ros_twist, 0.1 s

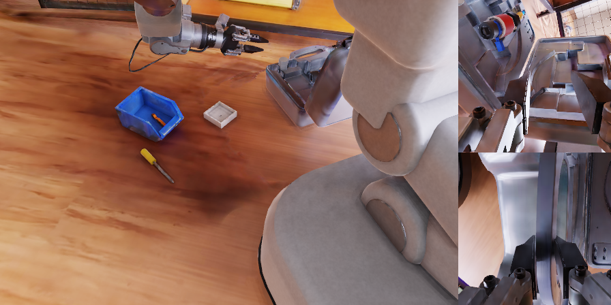R 269 -248 356, -16 7 -98, 99 2 -16, 15. L 483 19 253, -20 -94 -28, -34 -20 92, 35. Camera -350 484 867, 60 -26 -75, -40 -92 0

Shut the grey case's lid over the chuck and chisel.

right_twist: {linear: {x: 0.130, y: -0.002, z: 0.020}, angular: {x: -0.05, y: -0.10, z: -0.02}}
right_gripper: {position: 0.012}
left_twist: {linear: {x: 0.000, y: 0.000, z: 0.000}, angular: {x: 0.00, y: 0.00, z: 0.00}}
left_gripper: {position: 0.035}
